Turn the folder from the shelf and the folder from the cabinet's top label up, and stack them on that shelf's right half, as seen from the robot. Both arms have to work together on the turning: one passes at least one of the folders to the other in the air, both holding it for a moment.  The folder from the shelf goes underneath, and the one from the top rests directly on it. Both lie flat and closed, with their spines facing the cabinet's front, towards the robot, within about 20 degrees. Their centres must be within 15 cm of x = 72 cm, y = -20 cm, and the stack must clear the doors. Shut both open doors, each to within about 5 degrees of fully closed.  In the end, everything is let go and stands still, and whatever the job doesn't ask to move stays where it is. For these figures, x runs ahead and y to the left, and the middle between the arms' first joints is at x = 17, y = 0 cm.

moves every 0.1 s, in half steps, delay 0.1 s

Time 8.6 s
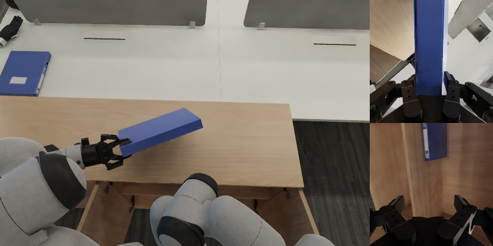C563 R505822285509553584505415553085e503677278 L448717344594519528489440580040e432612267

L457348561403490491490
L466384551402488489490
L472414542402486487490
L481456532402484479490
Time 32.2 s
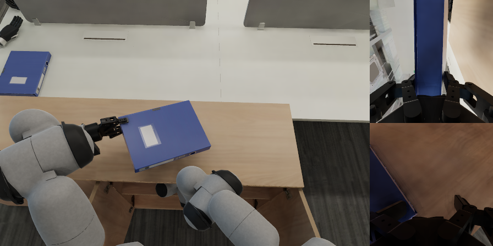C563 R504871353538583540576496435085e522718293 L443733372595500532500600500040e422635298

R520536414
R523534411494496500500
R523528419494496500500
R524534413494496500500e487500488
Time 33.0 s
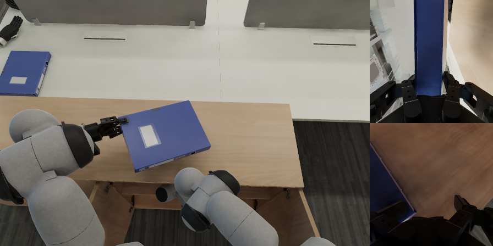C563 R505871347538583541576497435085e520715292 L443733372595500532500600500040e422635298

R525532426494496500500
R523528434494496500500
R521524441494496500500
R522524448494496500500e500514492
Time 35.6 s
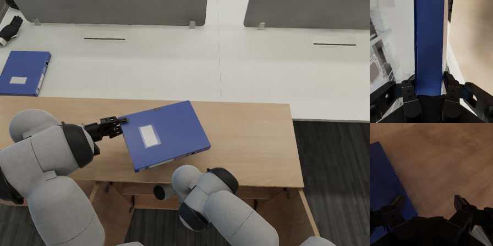C563 R506864355541579545580493440085e519711293 L443733372595500532500600500040e422635298

R490522516496498507500
R488520513498498506500
R487518511
R487516509
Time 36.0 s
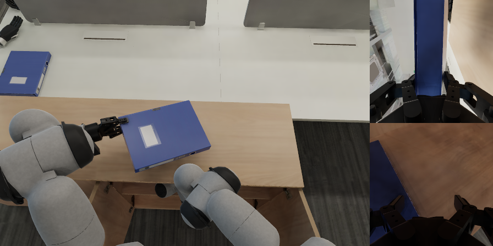C563 R506865356540580544580493440085e520712293 L443733372595500532500600500040e422635298

R487514509
R489512510
R494510507
R498506506
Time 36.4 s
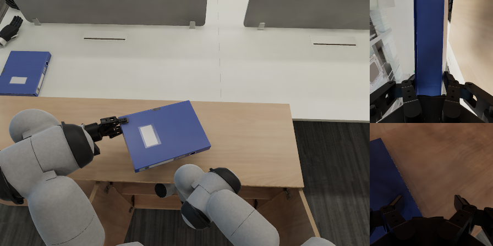C563 R504866356539581544580494441085e521714293 L443733372595500532500600500040e422635298

hold
hold
hold
hold
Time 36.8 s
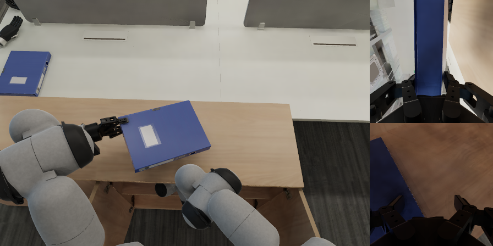C563 R504867357538581545580495441085e522715293 L443733372595500532500600500040e422635298

hold
R501506496
R502520494
R502532492
R503542490
R507546481
R510546468
R515548456
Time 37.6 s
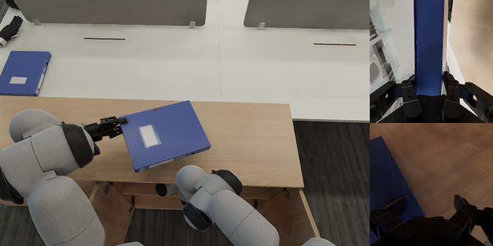C563 R503869359537581545580496441085e523718293 L443733372595500532500600500040e422635298

R522544446496500499500
R525540451
R527534459
R527534459
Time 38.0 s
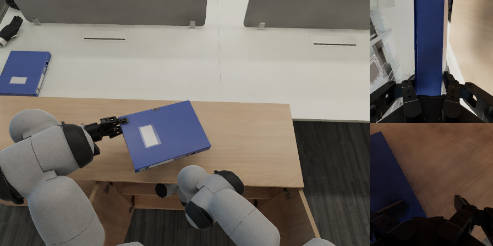C563 R503871357536582544580497440085e524719293 L443733372595500532500600500040e422635298

R527536459
R527538459
R500500500500500500500
hold
R500498500
R500496500
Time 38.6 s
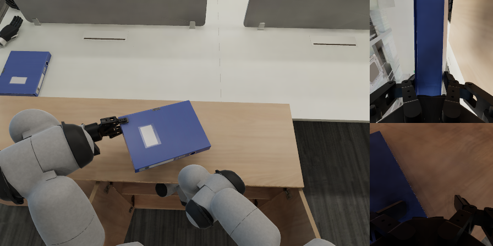C563 R503871357536583543579497439085e525719294 L443733372595500532500600500040e422635298

R502494501
R502492499
R502490499
R502488499
R503486497
R503486497
R503486497
R503486497
R503486497
R503486497
R503486497
R503486497
R503486497
R503486497
R503498495
R506510493
R507514487
R509518482
R513522472
R516526463503496497500
R521532452503496497500
R526536439505496495500
R532540426503496495500
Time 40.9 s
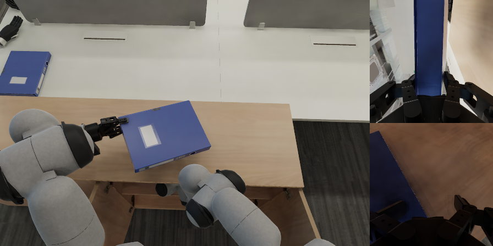C563 R503871357536583544579498439085e525719294 L443733372595500532500600500040e422635298

R538542411503496495500
R544544396502496492500
R549544381498496491500
R500500500500500500500
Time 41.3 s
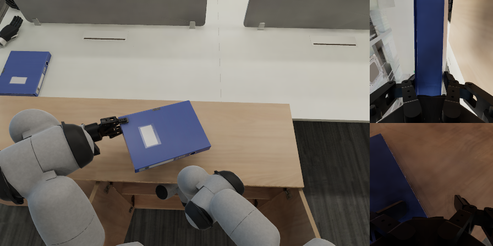C563 R502871356536581546579500439085e524719293 L443733372595500532500600500040e422635298

R500500500
R498502508
R499502504
R499502504
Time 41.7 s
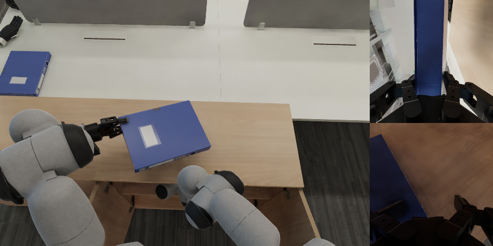C563 R502871357535581546579500439085e524719293 L443733372595500532500600500040e422635298

hold
R501506496
R501506496
R501506496
R502506494
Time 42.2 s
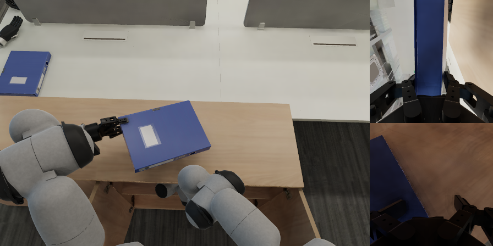C563 R501870358535581546579501439085e525720293 L443733372595500532500600500040e422635298

R504508491
R509508490
R509510488
R509510488
R509512488
R509520488
R512522485498500499500
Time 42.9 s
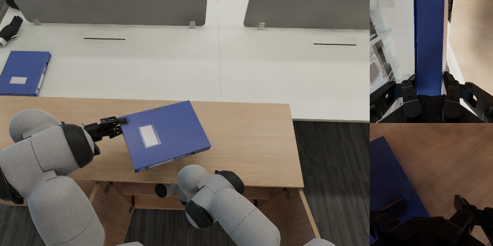C563 R501870359535581547579502439085e525720293 L443733372595500532500600500040e422635298

R515522483
R520530478
R523536477
R523540477
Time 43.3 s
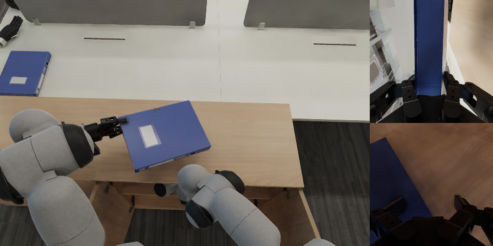C563 R499869360534582547578503438085e525720294 L443733372595500532500600500040e422635298

R500500500500500500500
hold
hold
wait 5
R505502487
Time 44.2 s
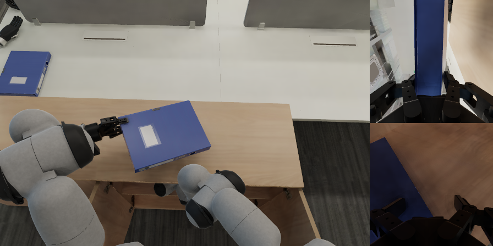C563 R499869360534582546578502438085e525720294 L443733372595500532500600500040e422635298

R511508472
R516514461
R519518449
R518512447
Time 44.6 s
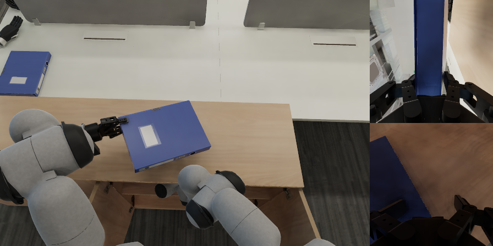C563 R501871358534581547579502439085e525720293 L443733372595500532500600500040e422635298

R516510444
R521508435
R523506425
R528504416494502500500
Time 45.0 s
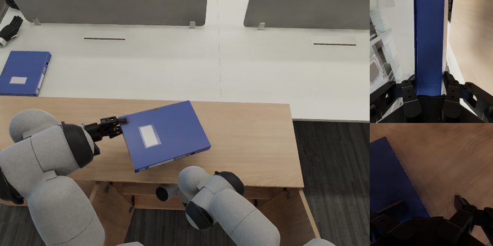C563 R501871357534580550579505439085e525720293 L443733372595500532500600500040e422635298

R535508404492502500500e467460493
R540508393492504500500
R550512372490504499500e456450487
R557506360490504499500e448440486
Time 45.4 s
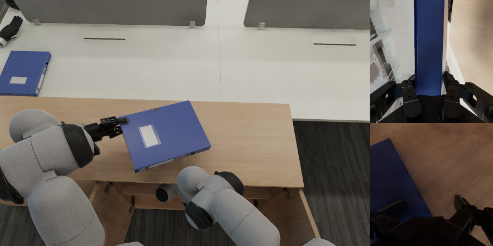C563 R500870359533579552580506440085e524720293 L443733372595500532500600500040e422635298

R562516349488506499500e450444485
R568522340486506498500e450448485
R500500500500500500500
R500500500500500500500
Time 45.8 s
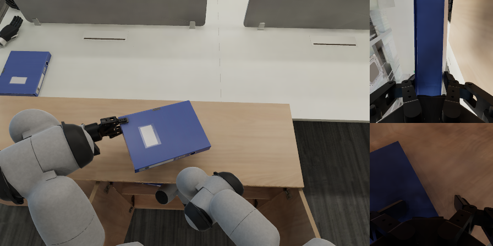C563 R498869359531578554580508441085e524720292 L443733372595500532500600500040e422635298

R515510483
R513510483
R513510483
R511502482499498496500
R507494481500496492500
R503488480503494490500
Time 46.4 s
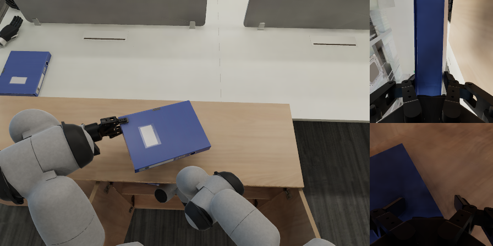C563 R498869359532578554581508442085e524720292 L443733372595500532500600500040e422635298

R501486480502496492500
R495478480502494492490
R487468486502492492490
R479456493504492493490
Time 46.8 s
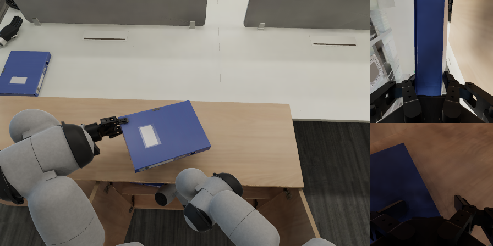C563 R500871356534576556583504444076e523721291 L443733372595500532500600500040e422635298

R474448495504492493474
R470442496504490493474
R500500500500500500474
R500500500500500500488
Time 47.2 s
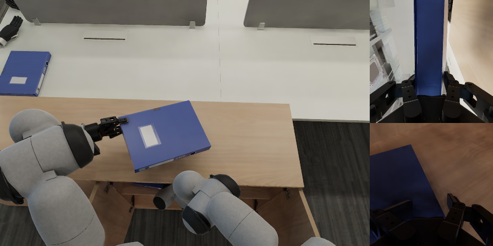C563 R499870355536573559585501447050e521720290 L443733372595500532500600500040e422635298

R506502502
R507506496
R510508492
R511508490
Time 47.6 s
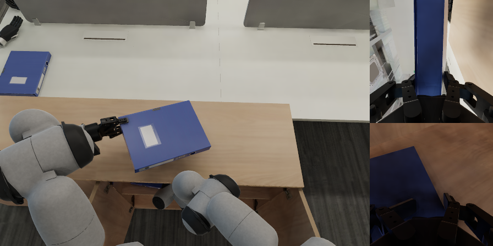C563 R498869356535573559585502447049e521720290 L443733372595500532500600500040e422635298

R511508490
R511508490
R509500490
R509492488
R507492487
R501480490
R500500500500500500500
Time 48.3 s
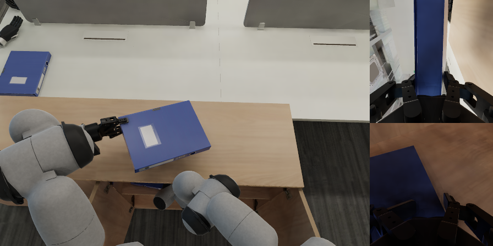C563 R500870356535573559585501447050e521721290 L443733372595500532500600500040e422635298

hold
hold
hold
hold
R501502496
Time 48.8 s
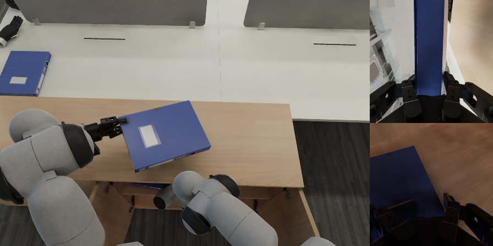C563 R500870356535573559585502447050e521721290 L443733372595500532500600500040e422635298

hold
hold
hold
R503502497
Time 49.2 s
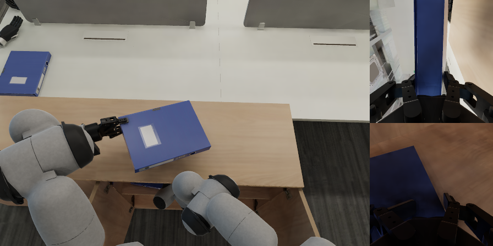C563 R499869356535573559585502447050e521721289 L443733372595500532500600500040e422635298

R503502497
R503502497
R503502497
R508498502501500496500
R513494507503502495500
R515488512506502493500
R518486517508504492500
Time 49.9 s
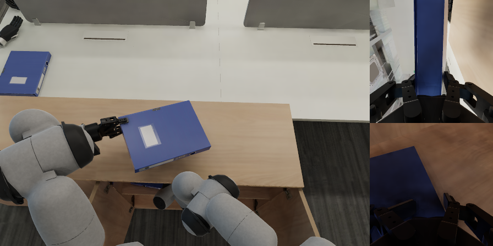C563 R500869357536572559585501447049e521721289 L443733372595500532500600500040e422635298

R518482519508504492500
R517480521510504492500
R515476522510504492500
R514474526510504492500
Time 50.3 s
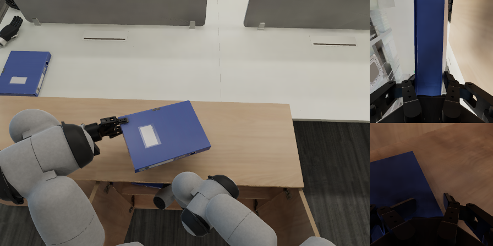C563 R502868358539569561585500447049e520721289 L443733372595500532500600500040e422635298

R509476523510504494500
R500472523509504496500
R492468523509502496500
R491468520507502498500
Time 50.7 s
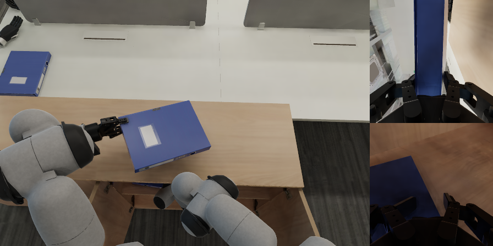C563 R504867360541566563584499446049e520721289 L443733372595500532500600500040e422635298

R482466520507500498500
R476462521506500500500
R476462523506500502500
R476462523506500502500
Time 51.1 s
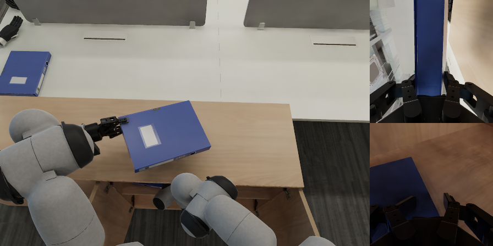C563 R504866359542565564584498447049e520721288 L443733372595500532500600500040e422635298

R476462523505502503500
R476462523505502503500
R476462523505502503500
R476462523505502503500
R473462524505502503500
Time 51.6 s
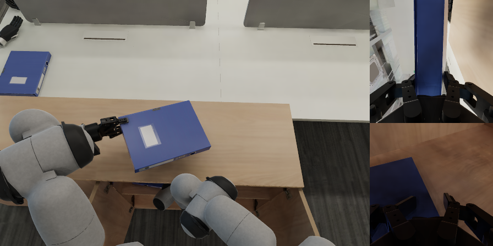C563 R505866359542565564585497447049e519721288 L443733372595500532500600500040e422635298

R470462527505502505500
R468462529505502505500
R468462527505502505500
R473466524505502505500
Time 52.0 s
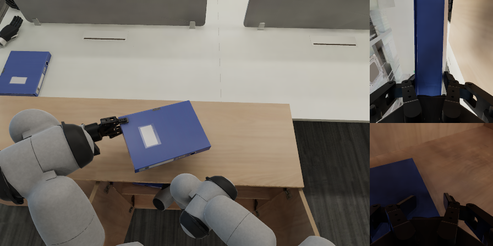C563 R503864360542564564585499447049e519720288 L443733372595500532500600500040e422635298

R484478514
R497490503
R507500496
R510506492
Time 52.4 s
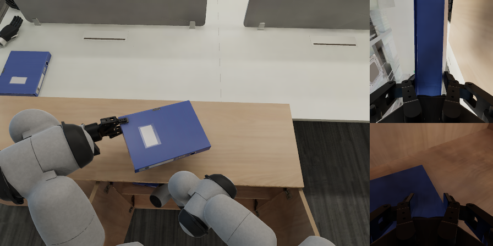C563 R500861363541564565584501446049e518718289 L443733372595500532500600500040e422635298

R507504496
hold
R497500503
R497500503
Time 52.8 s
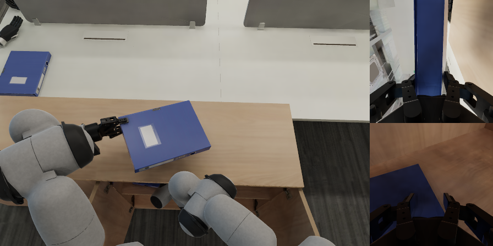C563 R501861362541564565584501446049e518717289 L443733372595500532500600500040e422635298

R497500503
R497500503
R497500503
R497500503
R497500503
R497500503
hold
R495500488496496501468
R492500475491494502468
R491500463489492501460
R491498456485488502467
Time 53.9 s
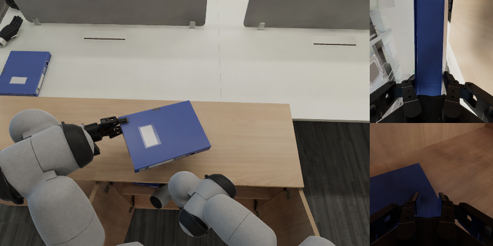C563 R500862360541565564584500446018e518717289 L443733372595500532500600500040e422635298

R494494466487488501482
R496494468489488503491
R499496471489488503500
R498498475491490504500
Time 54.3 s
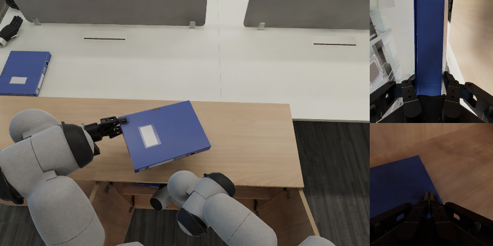C563 R499862356537569562586499449002e517714289 L443733372595500532500600500040e422635298

R501504480491490504500
R502508484492490506499
R505514489492490508499
R508516494492492508499
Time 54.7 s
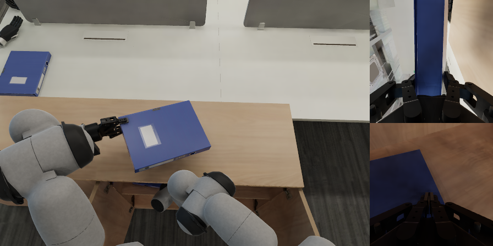C563 R498864353534572560588499452002e517713290 L443733372595500532500600500040e422635298

R511514499492492506499
R510510501495494505499
R511508499495494503499
R511508499495496503499
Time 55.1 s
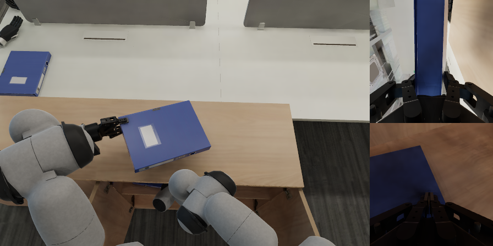C563 R498864353532574560588500453002e517713290 L443733372595500532500600500040e422635298

R511508497495496503499
R511508497495496503499
R511508497
R511508497
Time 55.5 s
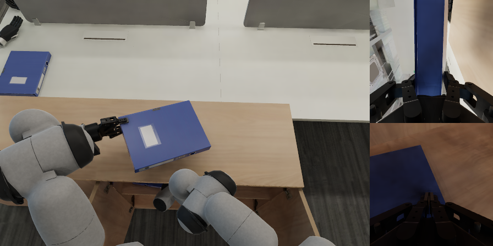C563 R498864353531574559589500454002e517713290 L443733372595500532500600500040e422635298

R511508497
R511508497
R511510497
R512516495
R511518490
R512520485
R514522477
R516524471
R516524469
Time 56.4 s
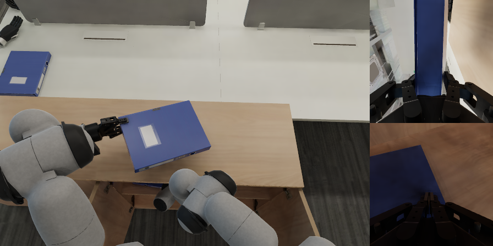C563 R498864353531574560589500454002e517712290 L443733372595500532500600500040e422635298

R516522463
R518522455
R518520453
R520520445
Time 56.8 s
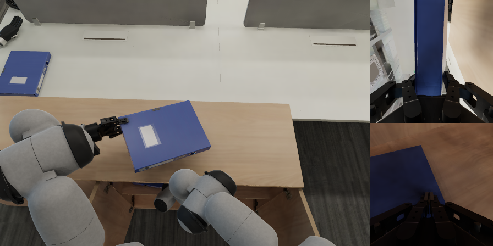C563 R498864353530574560589501454002e517712290 L443733372595500532500600500040e422635298

R519520441
R519522443
R519524441
R519524441
